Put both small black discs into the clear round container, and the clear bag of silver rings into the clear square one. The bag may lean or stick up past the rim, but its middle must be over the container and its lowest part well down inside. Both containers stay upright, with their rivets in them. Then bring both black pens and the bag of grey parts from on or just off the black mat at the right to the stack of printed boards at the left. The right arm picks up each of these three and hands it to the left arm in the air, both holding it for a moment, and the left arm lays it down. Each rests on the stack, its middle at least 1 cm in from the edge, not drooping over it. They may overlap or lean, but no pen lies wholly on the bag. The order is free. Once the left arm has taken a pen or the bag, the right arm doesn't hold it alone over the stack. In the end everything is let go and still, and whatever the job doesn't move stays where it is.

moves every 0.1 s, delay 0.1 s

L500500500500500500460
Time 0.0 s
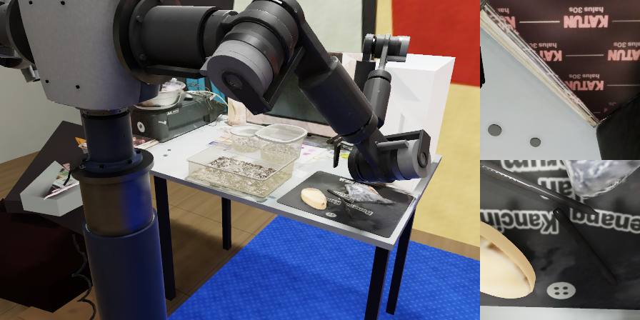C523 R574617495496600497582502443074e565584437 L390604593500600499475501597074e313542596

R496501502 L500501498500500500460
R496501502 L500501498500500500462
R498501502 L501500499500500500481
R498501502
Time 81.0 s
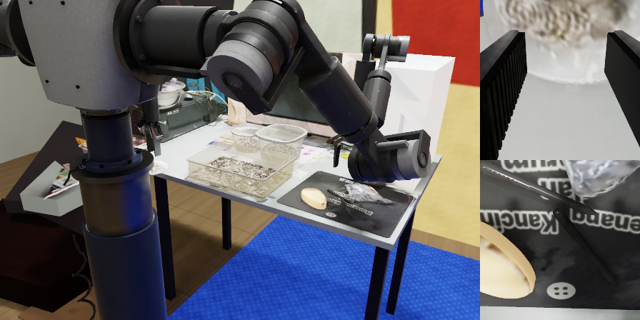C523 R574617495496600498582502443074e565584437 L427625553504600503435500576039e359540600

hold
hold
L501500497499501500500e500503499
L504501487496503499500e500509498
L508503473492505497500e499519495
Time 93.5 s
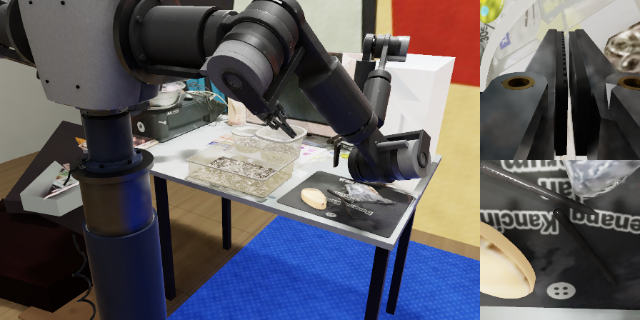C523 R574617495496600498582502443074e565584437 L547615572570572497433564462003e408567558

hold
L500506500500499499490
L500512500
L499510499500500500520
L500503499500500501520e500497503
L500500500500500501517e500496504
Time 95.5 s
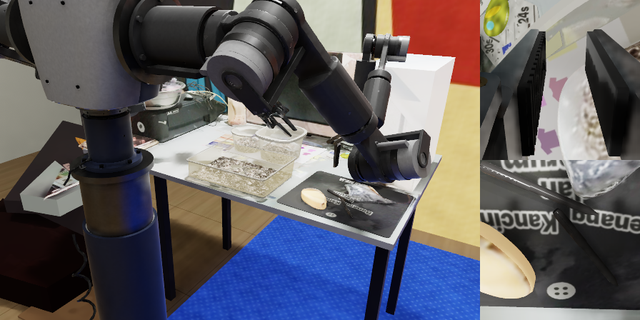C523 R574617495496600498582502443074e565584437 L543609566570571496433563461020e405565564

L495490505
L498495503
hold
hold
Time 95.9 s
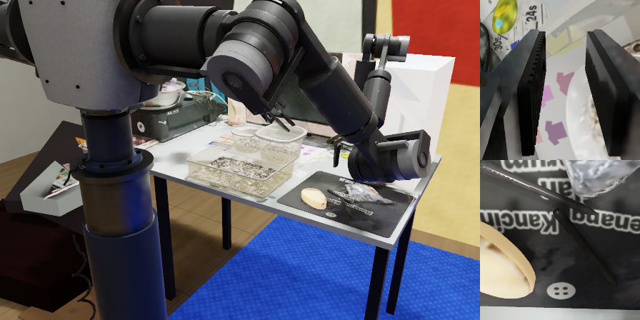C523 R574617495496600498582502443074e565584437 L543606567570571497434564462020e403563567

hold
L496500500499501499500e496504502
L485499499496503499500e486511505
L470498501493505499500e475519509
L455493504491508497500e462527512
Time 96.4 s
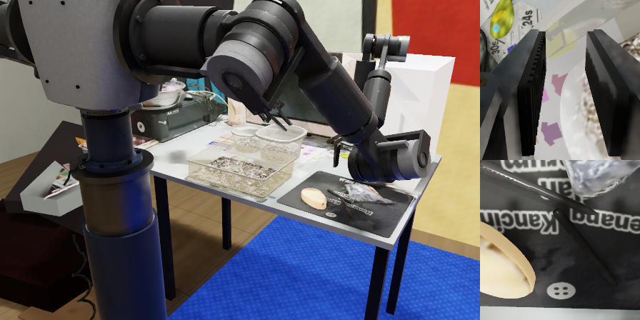C523 R574617495496600498582502443074e565584437 L537605566571570490432563462020e396568569

L440486509490510494500e448534512
L426479514492511491500e438537510
L412473518495512488500e429538506
L401468520499512486500e423535502
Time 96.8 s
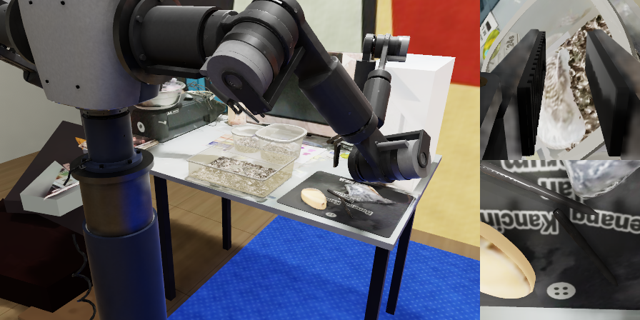C523 R574617495496600498582502443074e565584437 L508595569575559469434568469020e374580573

L394467518503511485500e420530497
L392467513508511484500e421523492
L394470507512510485500e425517489
L403475500514509488500e433510488
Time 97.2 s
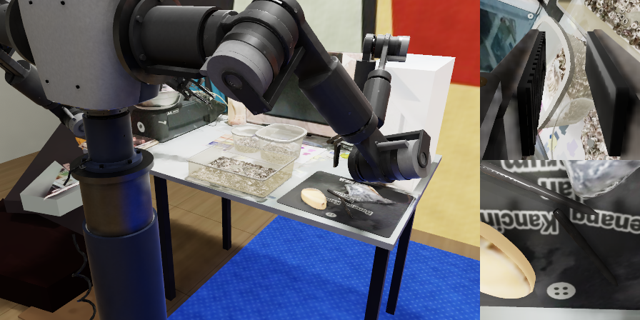C523 R574617495496600498582502443074e565584437 L464580573580544459448584489020e345590571

L419481495513508491500e445504489
L440487493511506494500e459501491
L464493496507503497500e476500494
L486498499e491500498
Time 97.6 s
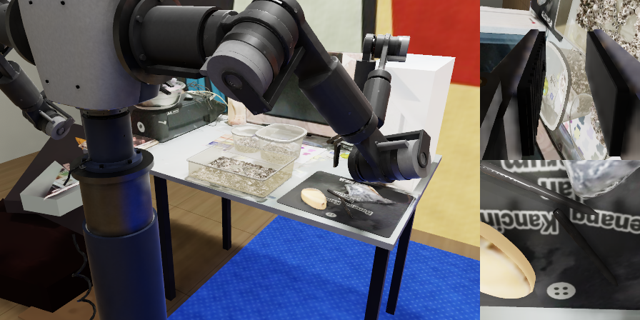C523 R574617495496600498582502443074e565584437 L438574571581542459456590507020e327593567

L497500500
hold
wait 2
L497503500501501500500e498501498
L489513501503502498500e491506490
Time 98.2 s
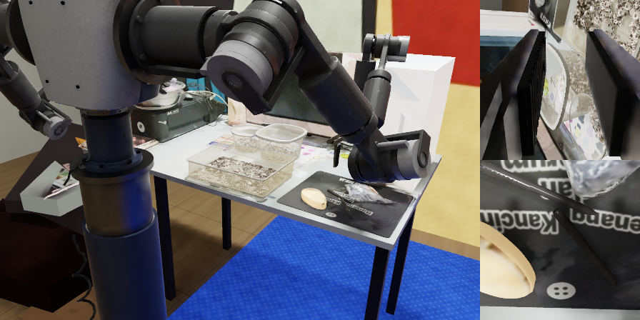C523 R574617495496600498582502443074e565584437 L437574570580543458457590509020e324593565

L480524502505503497500e484510480
L473531501506503497500e479511475
L474529500505503497500e480510476
L482520499502502499500e486506483
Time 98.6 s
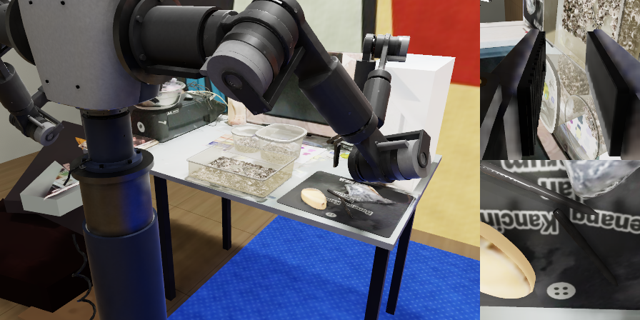C523 R574617495496600498582502443074e565584437 L429583571580542458462591519020e319596560

L492509499e494502493
L498502500
hold
hold
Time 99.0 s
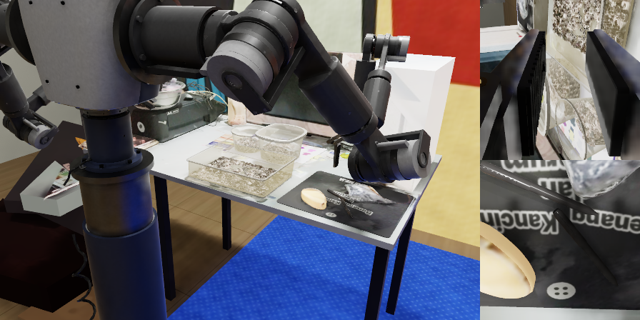C523 R574617495496600498582502443074e565584437 L426587571580542458463591520020e316597556

hold
R501500500500501500500e500500500
R503500500500504500500e501499499
R505500499500509500500e503498498
R508500498499514499500e504498497
R511500498499517499500e505497497
R513500498499520499500e506496496
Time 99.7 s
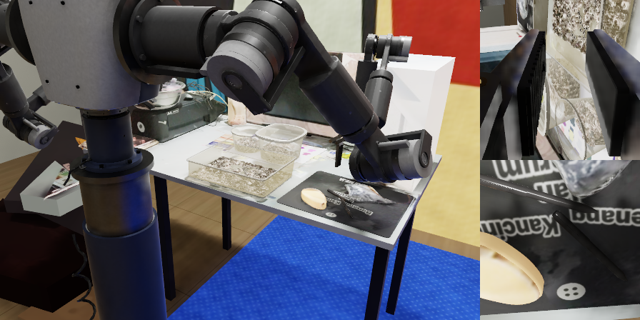C523 R576617495496600498570501428074e566583436 L426587571580542458463591520020e316597556

R515500497499523499500e507496495
R517499497499525499500e508495494
R518499496500527499500e508495493
R519499495500528499500e509495493
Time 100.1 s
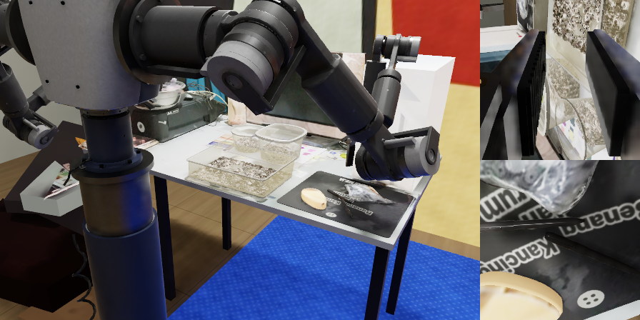C523 R583617494497600498538500407074e569582434 L426587571580542458463591520020e316597556

R519499495499529499500e509494493
R519499495499529499500e509493494
R519498495499529499500e509494493
R519498495500529499500e508494493
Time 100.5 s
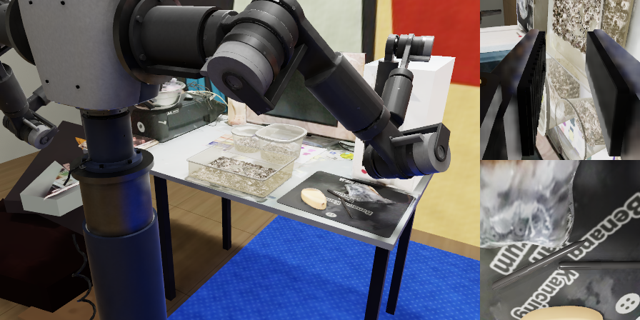C523 R590617491497600498494498400074e572579431 L426587571580542458463591520020e316597556

R519498495500528498500e508494493
R517498494500526499500e507494493
R516498495500523499500e507494494
R515498495500521499500e506495495
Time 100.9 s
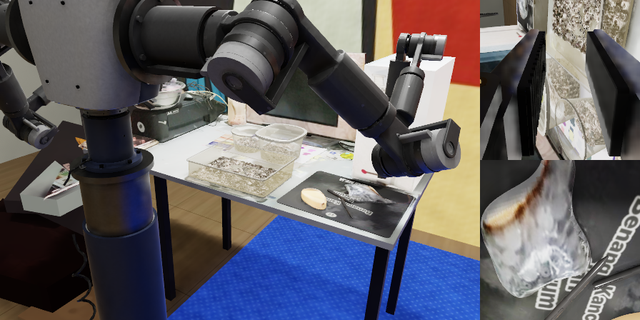C523 R597616490499600500456499410074e575577429 L426587571580542458463591520020e316597556

R512498496500518499500e505496496
R510498497500515500500e504496497
R508499497500511500500e503497498
R504499498500506500500e502498498
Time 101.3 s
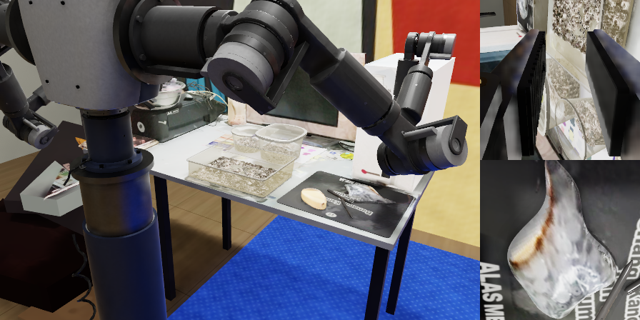C523 R601615488500600500437500423074e577576427 L426587571580542458463591520020e316597556

Re501499499
hold
hold
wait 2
R499506501500501500480 L500501500500500500540
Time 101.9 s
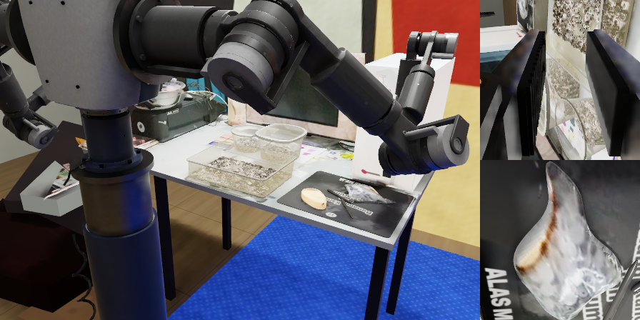C523 R601615488499600500435500424074e577576427 L426587571580542458463591520020e316597556

R498512502500501500480 L500500500500500500540
R496514502500501500486 L500500500500500500529
R495514502 L500500500500500500510
R496512501
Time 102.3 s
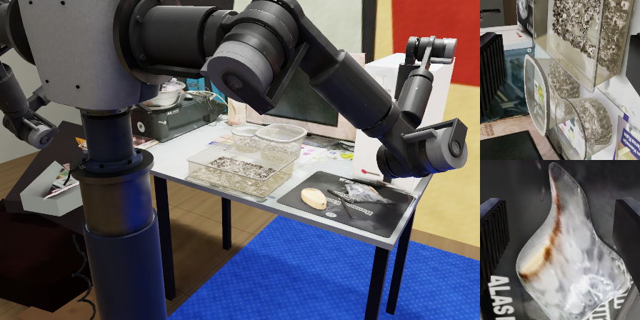C523 R601619489500600501434500425051e576577426 L426587571580542458463591520058e316597556

R497512501
R497514501500501500500
R496514501
R496514501
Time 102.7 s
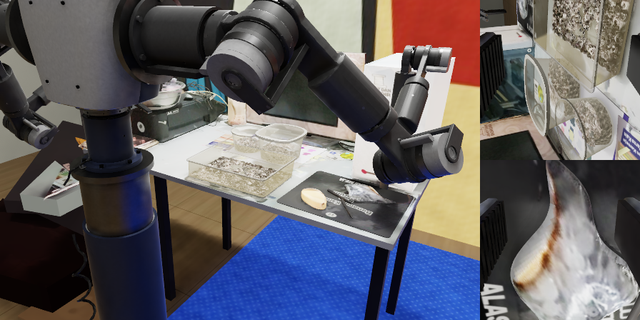C523 R600624489500600501433501426052e574580425 L426587571580542458463591520059e316597556

R497512501500501500500
R497511500
R498510500
R499510500
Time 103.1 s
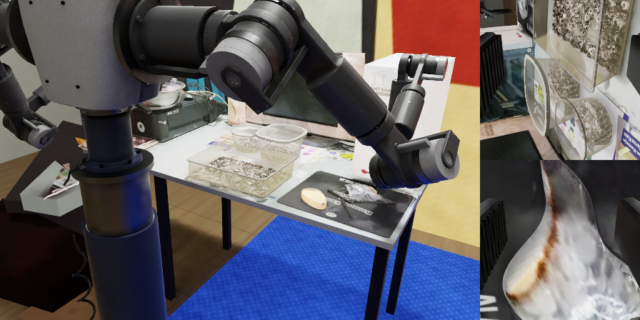C523 R599629490501600501433501426052e572582424 L426587571580542458463591520059e316597556

R500509500
R499507500
R499506500
R499506500
